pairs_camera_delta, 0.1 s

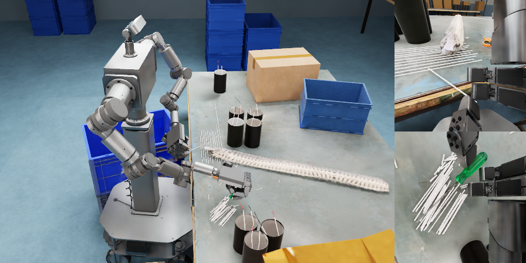R 190 315 1799, -10 89 44, -59 -41 70, 15, tips -110 -55 139, -114 -81 133, -78 -86 134, -52 -80 42, -34 -101 42. L -66 131 2134, 69 49 53, 47 26 -85, 9, tips -109 66 133, -99 76 130, -73 88 129, -46 83 41, -29 104 40. Camera 1325, 0 -83 -56

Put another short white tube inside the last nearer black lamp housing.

R: grip=-3 thumb thumb_x=-1 thumb_y=+0 thumb_z=+0 index index_x=-1 index_y=+0 index_z=-1 middle middle_x=+0 middle_y=+0 middle_z=+0 ring ring_x=+0 ring_y=+0 ring_z=+0 little little_x=+0 little_y=+0 little_z=+0 | L: position x=+0 y=-20 z=-13 rotation rx=+0.3 ry=+0.0 rz=+0.0 grip=-1 index index_x=-1 index_y=+1 index_z=+0 middle middle_x=+0 middle_y=+0 middle_z=+0 ring ring_x=+0 ring_y=+0 ring_z=+0 little little_x=+0 little_y=+0 little_z=-1
